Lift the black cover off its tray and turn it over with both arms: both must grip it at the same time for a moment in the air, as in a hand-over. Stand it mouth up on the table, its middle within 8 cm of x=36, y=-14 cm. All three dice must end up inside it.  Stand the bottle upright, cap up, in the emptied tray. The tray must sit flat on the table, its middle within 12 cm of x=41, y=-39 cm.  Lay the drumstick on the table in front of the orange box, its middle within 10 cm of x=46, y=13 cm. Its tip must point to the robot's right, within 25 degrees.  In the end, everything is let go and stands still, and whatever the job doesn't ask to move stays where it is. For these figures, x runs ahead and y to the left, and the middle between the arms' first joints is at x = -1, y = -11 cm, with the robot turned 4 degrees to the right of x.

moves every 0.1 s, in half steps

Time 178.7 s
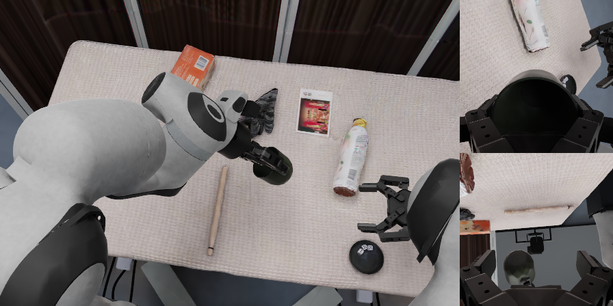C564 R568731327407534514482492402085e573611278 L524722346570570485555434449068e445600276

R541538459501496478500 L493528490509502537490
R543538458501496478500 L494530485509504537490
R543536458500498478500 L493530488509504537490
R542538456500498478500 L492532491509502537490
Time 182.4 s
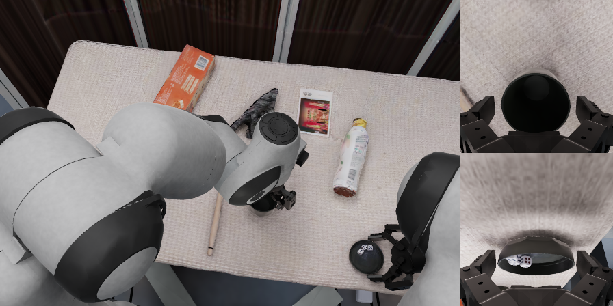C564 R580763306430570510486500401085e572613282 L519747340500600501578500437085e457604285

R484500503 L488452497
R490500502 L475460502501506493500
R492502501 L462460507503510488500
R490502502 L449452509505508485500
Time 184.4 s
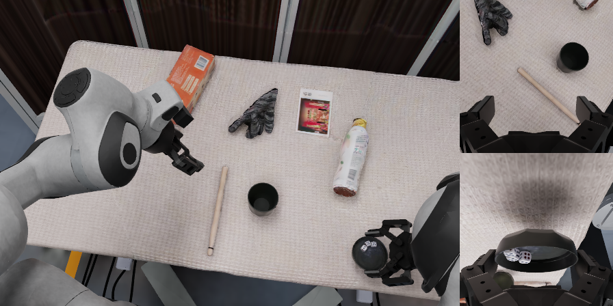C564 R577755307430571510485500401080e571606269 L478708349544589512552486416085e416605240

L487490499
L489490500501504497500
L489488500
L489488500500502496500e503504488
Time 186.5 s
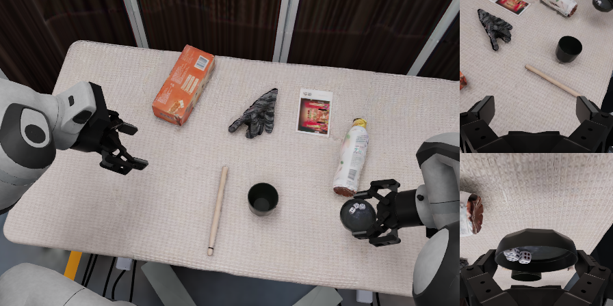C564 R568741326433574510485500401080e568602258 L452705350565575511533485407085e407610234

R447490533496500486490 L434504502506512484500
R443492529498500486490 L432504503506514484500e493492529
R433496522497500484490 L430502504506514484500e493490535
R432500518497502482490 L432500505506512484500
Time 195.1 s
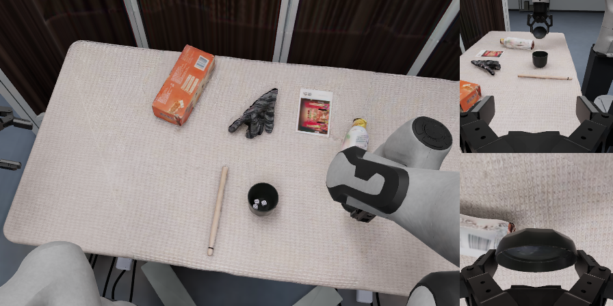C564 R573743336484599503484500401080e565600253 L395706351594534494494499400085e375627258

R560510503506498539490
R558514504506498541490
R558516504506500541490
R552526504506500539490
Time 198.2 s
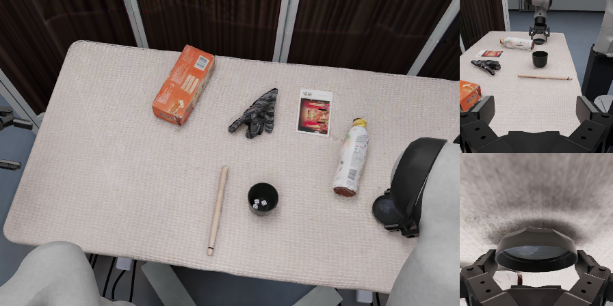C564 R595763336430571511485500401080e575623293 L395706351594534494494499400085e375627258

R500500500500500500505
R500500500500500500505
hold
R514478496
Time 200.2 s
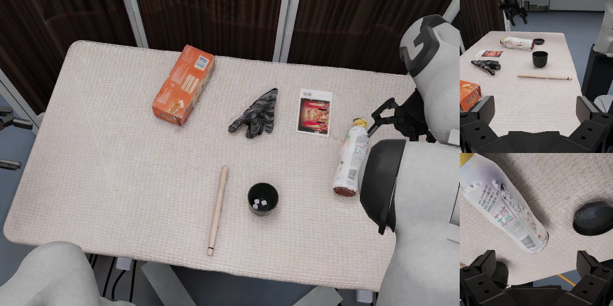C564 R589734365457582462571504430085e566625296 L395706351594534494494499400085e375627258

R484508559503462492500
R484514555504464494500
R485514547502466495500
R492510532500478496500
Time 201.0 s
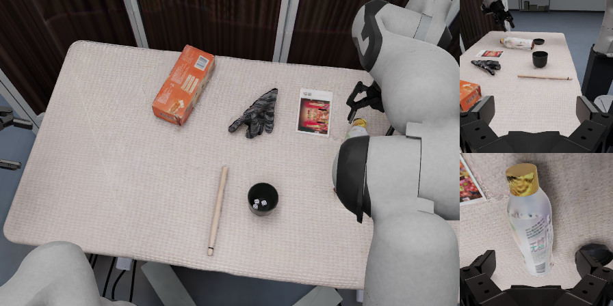C564 R583740380478586453591501459085e562637306 L395706351594534494494499400085e375627258

R497508514501488497500
R498504512502490499500
R498502512501492497500
R499504513501492497500
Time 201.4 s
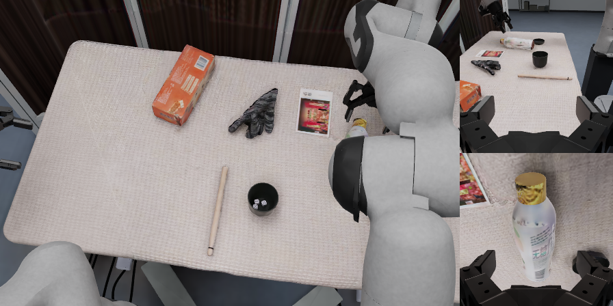C564 R583741382482586453594501465085e561639307 L395706351594534494494499400085e375627258

R497508514499490498500
R501504506499494498500
hold
R502496499
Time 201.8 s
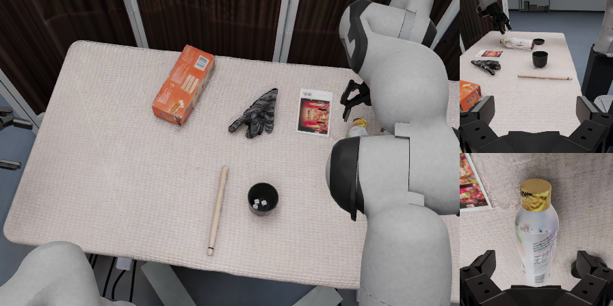C564 R582742384484586452595500468085e561641309 L395706351594534494494499400085e375627258

R502496499
hold
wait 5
R496518491
R491536480
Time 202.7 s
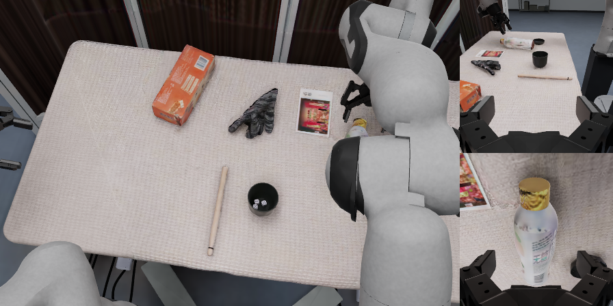C564 R582743382484586452595499468085e560641308 L395706351594534494494499400085e375627258

R487554471
R487556471
R491548473
R492540477
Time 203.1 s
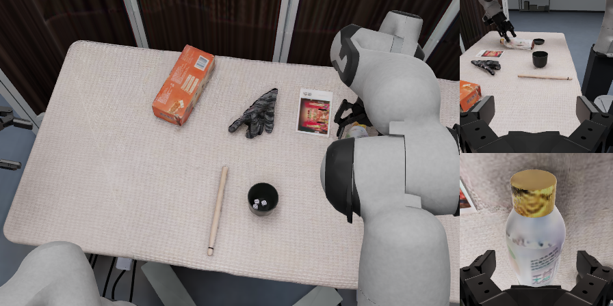C564 R580754376485586451595499468085e559640308 L395706351594534494494499400085e375627258

R494528485
R494520492
R496512495
R497510497
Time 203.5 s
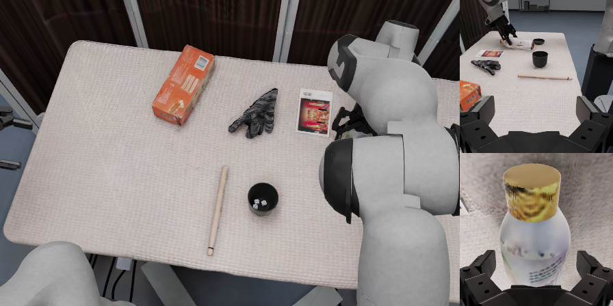C564 R579758374485586451595499468085e558640308 L395706351594534494494499400085e375627258

R497506499
R497504499
R498502501503498501460
R498502501503498501460
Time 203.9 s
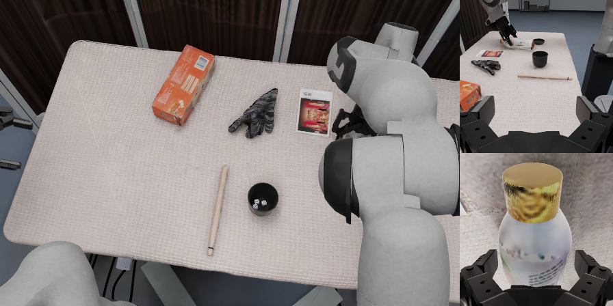C564 R579759374485586452595499469076e558639308 L395706351594534494494499400085e375627258

R498500501500500500460
R498500501500500500460
R501502502500500500460
R501502502500500500460
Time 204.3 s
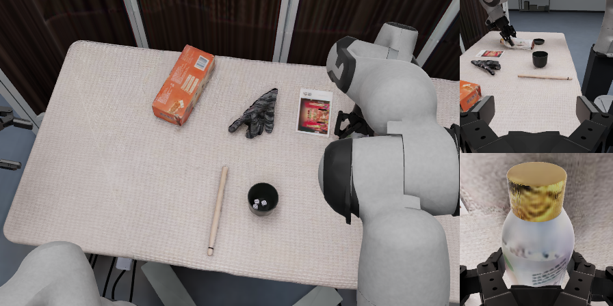C564 R579759374485586452595499469061e558639307 L395706351594534494494499400085e375627258

R501502502500500500460
R501502502500500500460
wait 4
R501482502
R501464502
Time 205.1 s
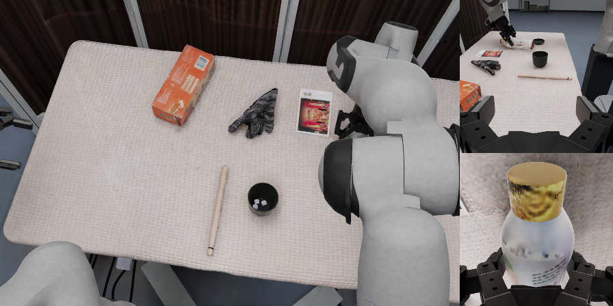C564 R579758375485587452595500469060e558639307 L395706351594534494494499400085e375627258

R499440498
R497422493
R499432492
R499448492
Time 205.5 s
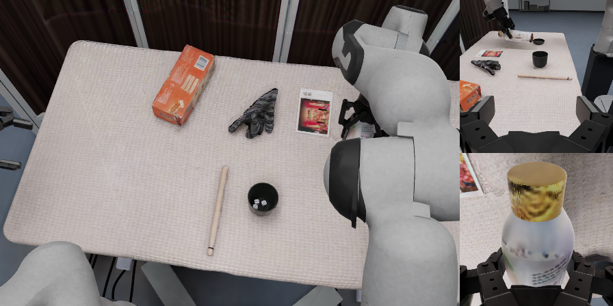C564 R579746375485587453595500469060e558634304 L395706351594534494494499400085e375627258

R498474490
R497484493
R497488493
R499490494
R499488494
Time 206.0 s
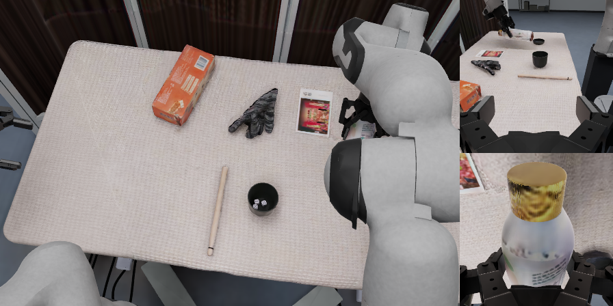C564 R579745375485587453595500469060e558633304 L395706351594534494494499400085e375627258

R499488494
R498490494
R498496496
hold
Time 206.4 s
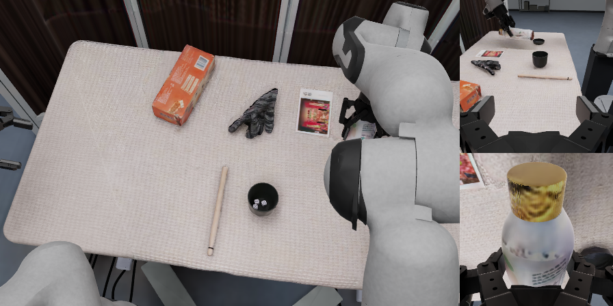C564 R579744374485586452595499469060e558632303 L395706351594534494494499400085e375627258

hold
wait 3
R503494497504504494490
R505488491508510488490
R506478482514514481490
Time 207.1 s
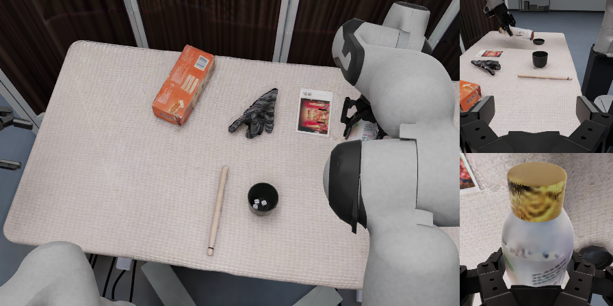C564 R580742374488589456593495464060e557629300 L395706351594534494494499400085e375627258

R505474476517516478490
R508474477519518472490
R510476476519520472490
R510476476521520472490
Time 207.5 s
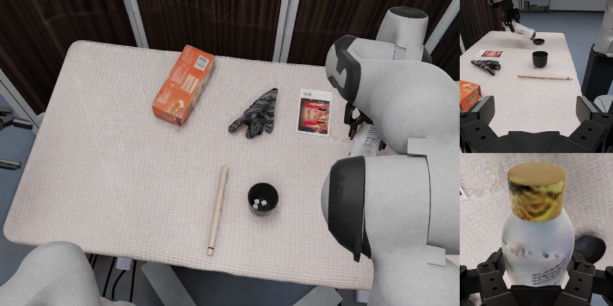C564 R582737370500595469585483450060e553617289 L395706351594534494494499400085e375627258

R511474476521520474490
R511476474519518472490
R511478474519518472490
R513482475519518472490
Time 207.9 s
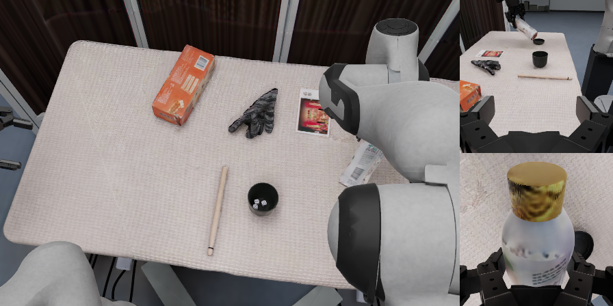C564 R584732365516597481573475436060e553609277 L395706351594534494494499400085e375627258

R512482473519520472490
R515484470519520472490
R514486472521518472490
R513490469521518472490
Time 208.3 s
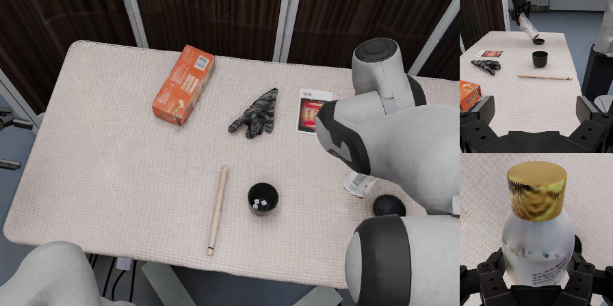C564 R587729359533594490557472423060e555604267 L395706351594534494494499400085e375627258

R515488468521518472490
R516488471521518472490
R513488470520518474490
R515488470519518472490
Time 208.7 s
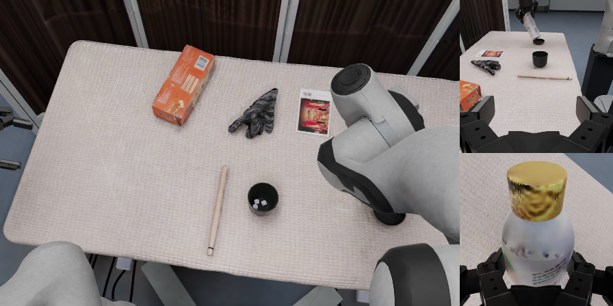C564 R591727352550587496539473412060e559602260 L395706351594534494494499400085e375627258

R513486470519518472490
R512490471521518472490
R511494469519518472490
R511496469519518472490
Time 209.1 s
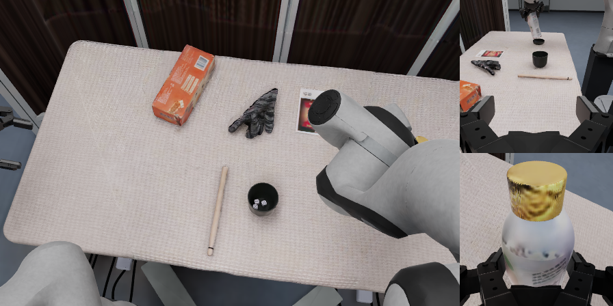C564 R594725346566575499521480404060e560601256 L395706351594534494494499400085e375627258

R512498471519518472490
R512502471520518474490
R511506474516516476490
R506506484510510483490
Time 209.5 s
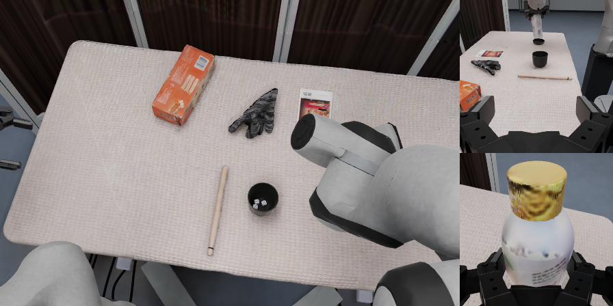C564 R597725340578563498506489401060e558601258 L395706351594534494494499400085e375627258

R502504490509508485490
R504502490509508490490
R505504487508508488490
R503506488508506488490
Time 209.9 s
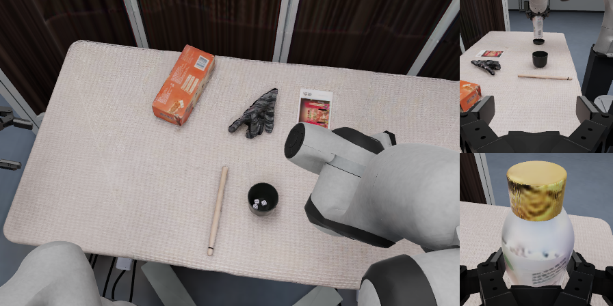C564 R598726337583556496498496400060e556602260 L395706351594534494494499400085e375627258

R499502494503502492490
R499504494504504494490
R504502490507506491490
R504502490505506491490
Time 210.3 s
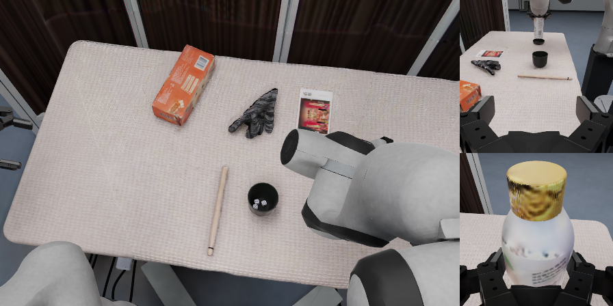C564 R599727335586551495494500400060e554603262 L395706351594534494494499400085e375627258

R498504496
R496500502
hold
hold
hold
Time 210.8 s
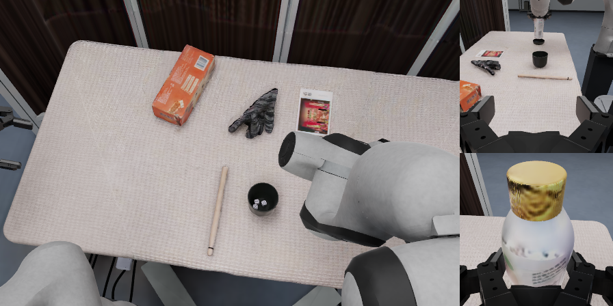C564 R599727335586550495494500400060e552603263 L395706351594534494494499400085e375627258

R497512499
R497522499
R500528500
R501520502
